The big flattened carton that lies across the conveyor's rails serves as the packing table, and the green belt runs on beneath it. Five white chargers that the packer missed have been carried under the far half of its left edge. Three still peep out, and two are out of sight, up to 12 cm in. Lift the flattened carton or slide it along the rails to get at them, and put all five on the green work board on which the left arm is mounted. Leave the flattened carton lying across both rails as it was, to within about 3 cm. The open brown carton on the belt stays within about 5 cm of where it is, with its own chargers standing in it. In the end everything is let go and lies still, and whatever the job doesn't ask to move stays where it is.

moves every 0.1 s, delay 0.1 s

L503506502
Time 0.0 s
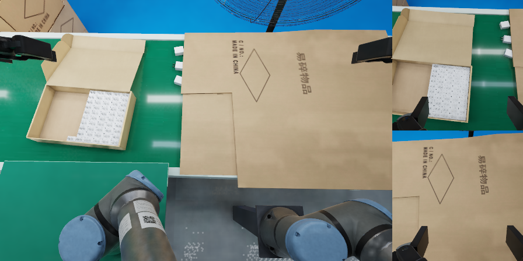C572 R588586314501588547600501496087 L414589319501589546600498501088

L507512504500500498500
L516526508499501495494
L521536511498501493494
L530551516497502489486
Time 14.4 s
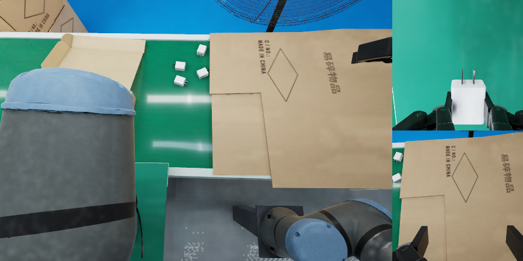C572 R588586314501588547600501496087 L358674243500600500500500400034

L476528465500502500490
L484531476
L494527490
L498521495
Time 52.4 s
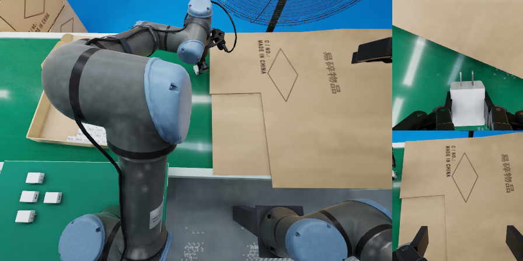C572 R588586314501588547600501496087 L500691384500600500537500407034

L462459465500503500490
L451467454500503500490
L447471451500504500490
L443481447500504500490
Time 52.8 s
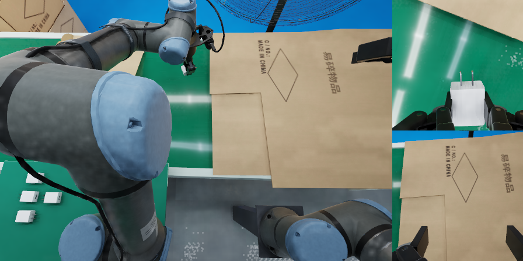C572 R588586314501588547600501496087 L486679371500600500533500406034

L443486447500505500490
L442493446500505500490
L442496446500505500490
L441499445500505500490
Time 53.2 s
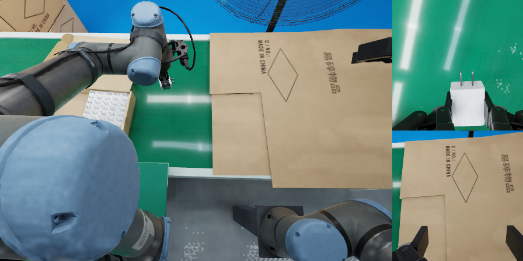C572 R588586314501588547600501496087 L465674352500600500527500404034

L441498445500506500490
L441498445500506500490
L442498445500506500490
L442499445500505500490
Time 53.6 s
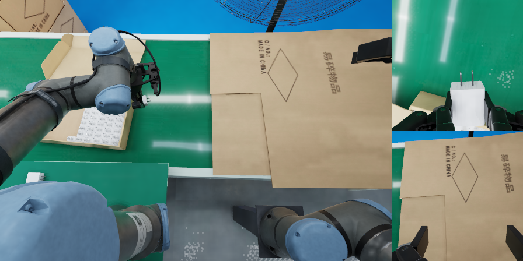C572 R588586314501588547600501496087 L444673331500600500520500402034

L442499445500506500490
L442499445500506500490
L442498445500506500490
L441498444500505500490
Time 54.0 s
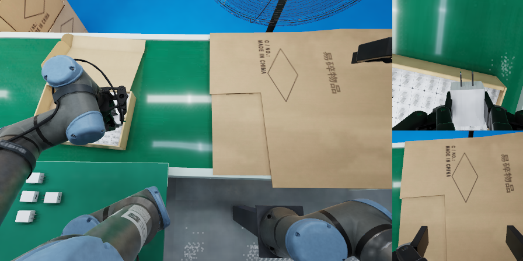C572 R588586314501588547600501496087 L422673311500600500512500401034

L442499444500505500490
L442499444500505500490
L442499445500505500490
L442501444500504500490
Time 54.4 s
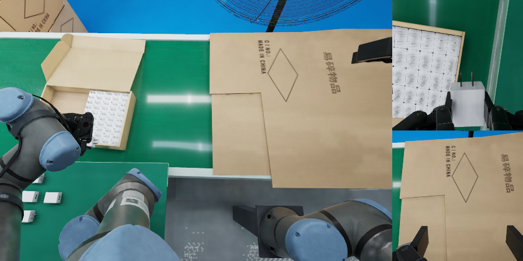C572 R588586314501588547600501496087 L397672288500600500505500400034

L443504444500504500490
L449513449500504499490
L454520455500504499490
L468528469
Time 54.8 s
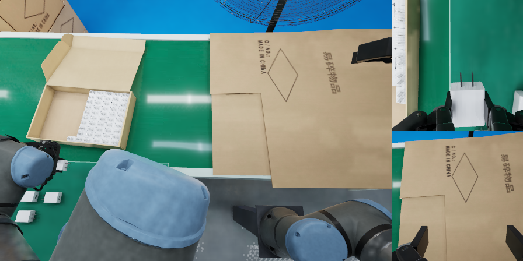C572 R588586314501588547600501496087 L378675270500600500499500400034

L477531478
L491528490
L496523495
L501513499
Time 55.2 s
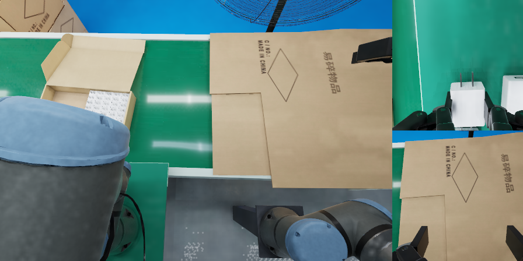C572 R588586314501588547600501496087 L372684264500600500499500400034

L500507500
L500501500500501500517
L500500500500501500517
L500499500500500500517
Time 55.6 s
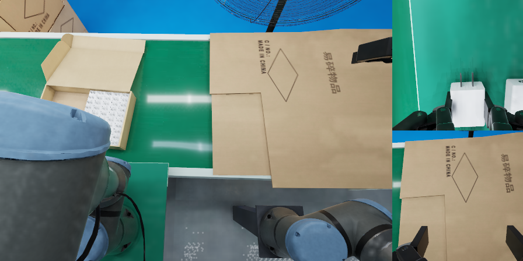C572 R588586314501588547600501496087 L372686264500600500498500400037

L501500500500500500512
hold
hold
hold
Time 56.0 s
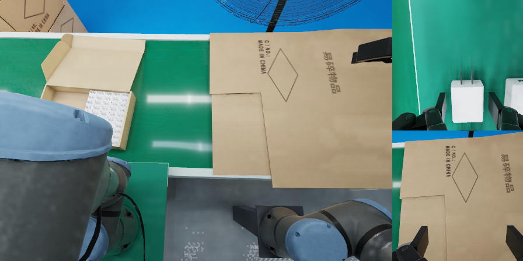C572 R588586314501588547600501496087 L372686264500600500498500400051

hold
L500493500
L500485500
L503475503499499500500
L508471505499498499500
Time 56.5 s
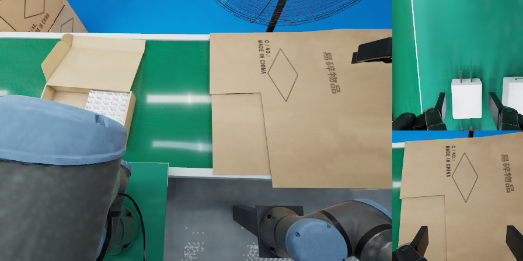C572 R588586314501588547600501496087 L372683264500600500498500400051

L522473515498495498500
L534477522497492497500
L551485534494487495500
L558488539492484493500
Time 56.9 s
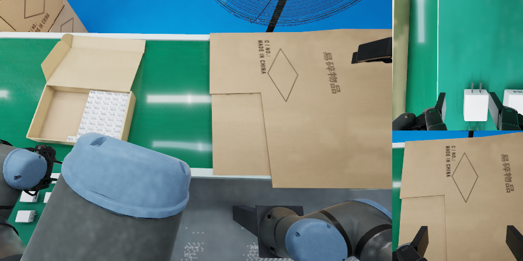C572 R588586314501588547600501496087 L382674270504600497506497400051

L565496543491481491494
L565499543490480490494
L566502544490478490493
L565502545489477490500
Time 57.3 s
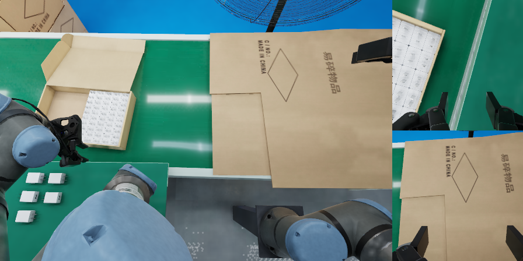C572 R588586314501588547600501496087 L405672286517598488528483406046

L566503545489476489500
L566503545488475488500
L566502545488475488500
L566502544488474488500
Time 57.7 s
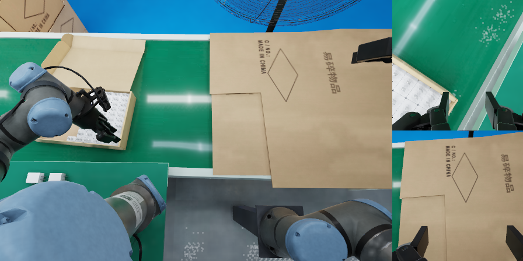C572 R588586314501588547600501496087 L433673304538591481554462425044

L566502545488474488494
L566503545488474488494
L566504545488476489492
L567505544489476489500
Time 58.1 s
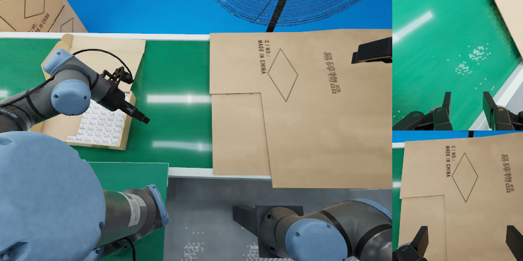C572 R588586314501588547600501496087 L457674320557581484567443453038

L567509543489477490500
L567513541489478490500
L567520537490480490500
L567524534491481491500
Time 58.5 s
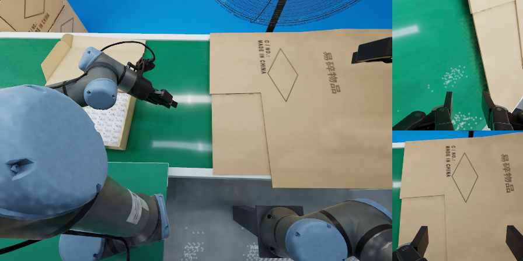C572 R588586314501588547600501496087 L482679335570571491569430481036

L559527527493485493495
L552527522494488495495
L535520515497493497494
L525514510498495498500
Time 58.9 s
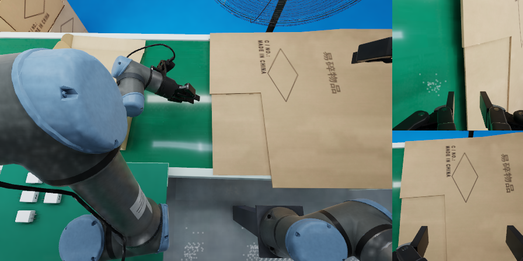C572 R588586314501588547600501496087 L500687343576565498565424497031

L511506505
L505503502
hold
hold
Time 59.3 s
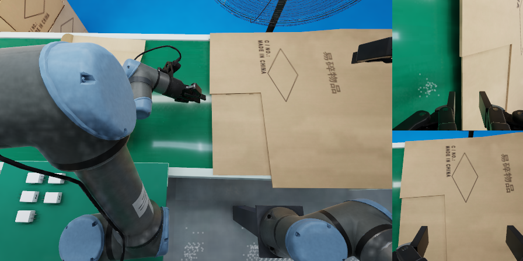C572 R588586314501588547600501496087 L505690345576564499564424499030

hold
L503505501
L507509502
L515518504
L521524505
L522522503
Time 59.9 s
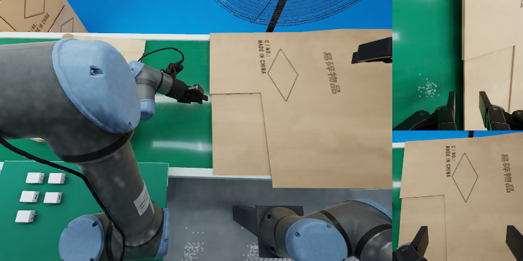C572 R588586314501588547600501496087 L509695346576564499564424499030

L519515502
L516507501
L516506501
L515503500
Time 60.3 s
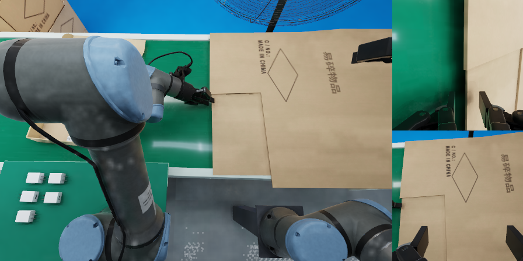C572 R588586314501588547600501496087 L515699347576564499564424499030

L514502500
L508501500500500500494
L503501501500500500494
L499499501500500500471
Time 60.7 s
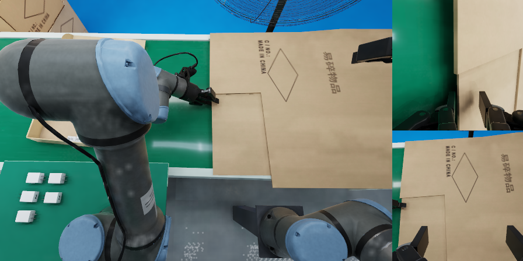C572 R588586314501588547600501496087 L519700346576564499564424499024

L499498501500500500476
L499499501500500500477
L499499501500500500485
L499500501500500500485
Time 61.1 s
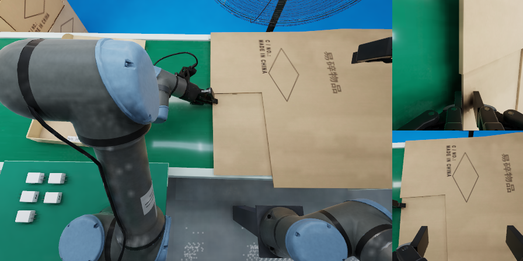C572 R588586314501588547600501496087 L519700346577564499564423500015

L499500501500500500485
L500499501
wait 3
L495499500
L491499500
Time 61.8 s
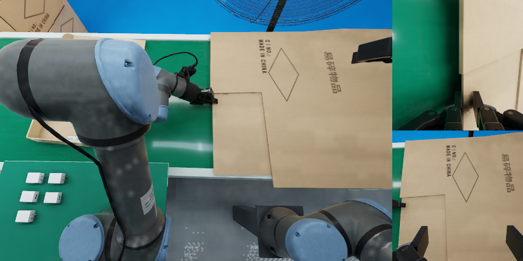C572 R588586314501588547600501496087 L519700347577564499564423500015

L480499500
L473499500
L464499500
L462500500
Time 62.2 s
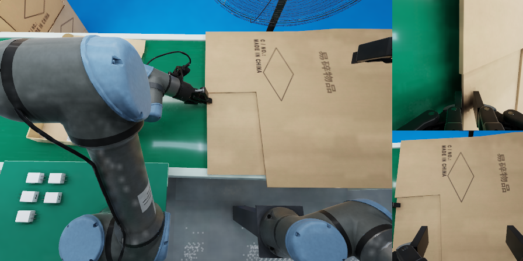C572 R588586314501588547600501496087 L510699347577564499564423500015

L460501499
L461501499
L463501499
L466501500
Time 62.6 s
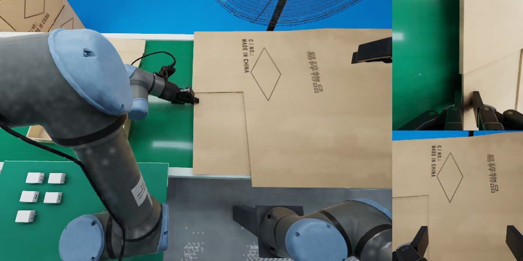C572 R588586314501588547600501496087 L495699347577564499564423499015

L474501500
L482501500
L491501500
L495500500
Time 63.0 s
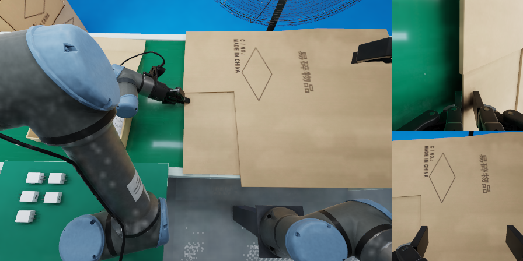C572 R588586314501588547600501496087 L488699347577564499564423500015

L498500500500500500515
L498500500500500500515
L499500500500500500515
L499500499500500500508
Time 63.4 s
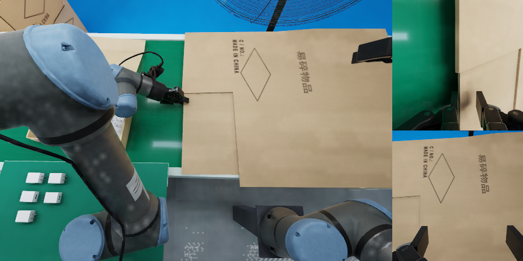C572 R588586314501588547600501496087 L487699347577564499564423500026

L500500499
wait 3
L493500500
L486498500
L476489501500500500508
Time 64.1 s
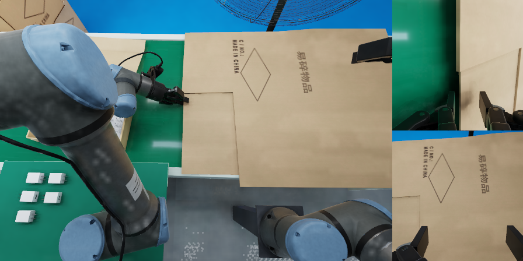C572 R588586314501588547600501496087 L485699347577564499564423500030

L473479501500500500508
L473460502500500500531
L476446501500500500524
L479440502501500500540
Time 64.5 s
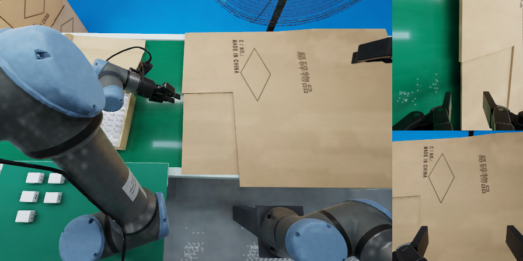C572 R588586314501588547600501496087 L477690347577564499564423500045

L480445501501500500529
L486461501500500500525
L490472500500500500513
L496488500500500500507
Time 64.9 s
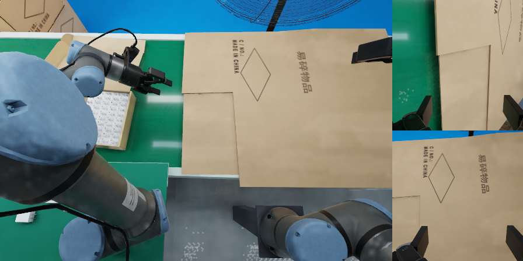C572 R588586314501588547600501496087 L471672347577564499564423500084

L498494501
hold
hold
hold
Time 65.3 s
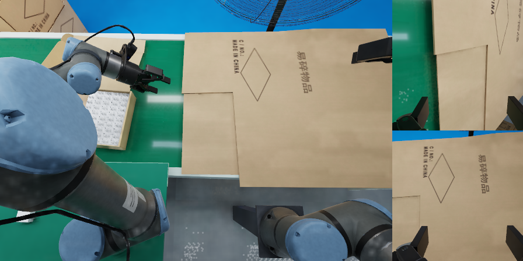C572 R588586314501588547600501496087 L470669347577564499564423499088

hold
hold
hold
hold
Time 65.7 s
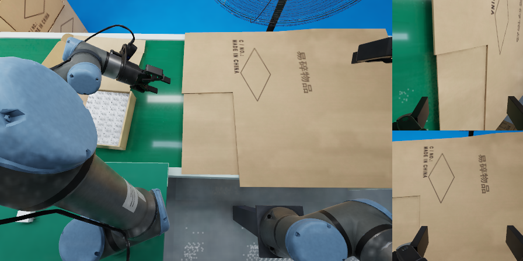C572 R588586314501588547600501496087 L470669348577564499564423499088

hold
hold
hold
hold
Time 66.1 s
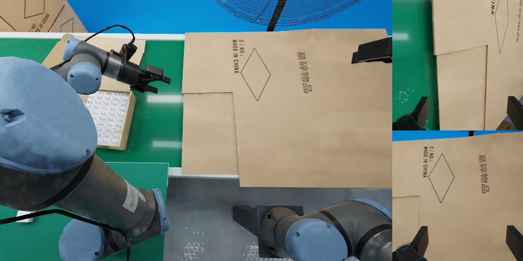C572 R588586314501588547600501496087 L470669348577564499564423499088

hold
hold
hold
hold
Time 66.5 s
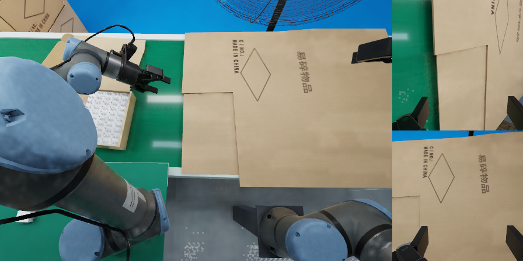C572 R588586314501588547600501496087 L470669348577564499564423499088

done
